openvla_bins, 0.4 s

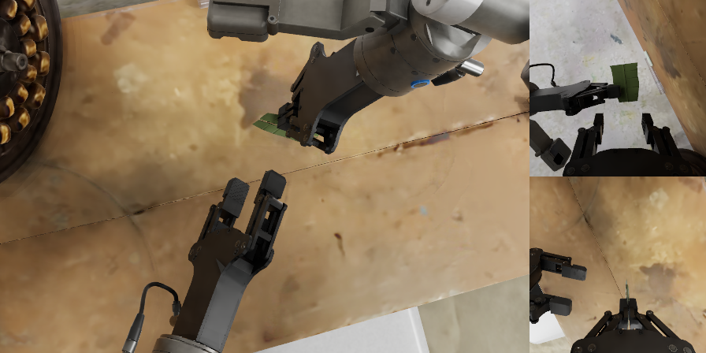R 20 -48 799, -46 26 85, 10 -93 34, 2. L -9 12 777, 32 -87 36, -57 13 81, 45. Camera 867, 18 -16 -97

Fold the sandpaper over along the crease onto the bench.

128 131 134 129 133 107 0 114 136 121 128 128 128 161
